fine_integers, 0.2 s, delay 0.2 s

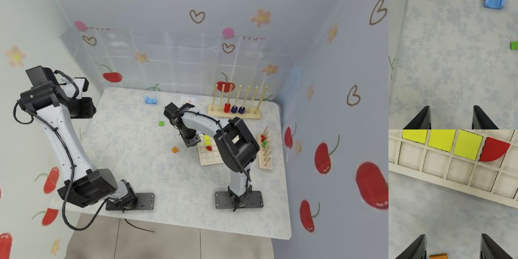R 256 -35 80, 11 -14 -98, -91 -41 -5, 44. L 260 331 325, 51 1 -86, 1 -100 -1, 34. Camera -168 -46 914, 50 0 -87, -1 -100 -1
25588,-3518,7960,25813,-16754,2625,4385,25986,33122,32526,-30198,-115,-8296,3417

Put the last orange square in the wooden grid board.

24841,2985,7418,26347,-15849,3013,4384,25985,33116,32518,-30206,-110,-8279,3288
